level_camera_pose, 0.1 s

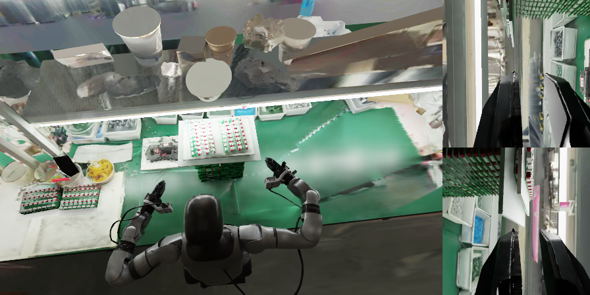R 176 907 473, -62 12 78, -5 -99 12, 15. L -262 947 388, 41 2 91, -1 100 -2, 19. Camera 1191, -2 86 51, 100 2 0
R544727368438512578495401512015 L434737347541502591499600498019

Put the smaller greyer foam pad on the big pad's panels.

R553723365447507585497400506016 L434737347541502591499600498018
